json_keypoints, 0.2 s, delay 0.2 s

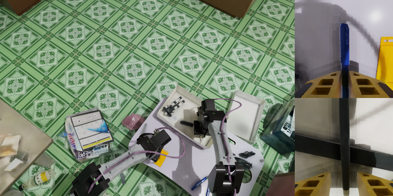R 496 -234 280, 3 1 -100, 14 -99 -1, 30. L 355 0 287, 16 -4 -99, -37 -93 -2, 8. Camera 159 -15 1321, 42 7 -91, 17 -99 0
{"right": {"points": [492.5, -235.4, 399.7, 492.5, -209.1, 280.0, 499.6, -259.1, 279.6]}, "left": {"points": [335.5, 5.5, 405.1, 349.9, -12.8, 286.5, 360.2, 13.5, 287.1]}}

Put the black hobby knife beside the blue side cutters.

{"right": {"points": [491.8, -235.3, 393.5, 491.6, -215.0, 273.5, 497.4, -255.3, 273.6]}, "left": {"points": [334.5, 4.1, 387.9, 351.1, -14.3, 269.9, 359.9, 8.4, 270.1]}}
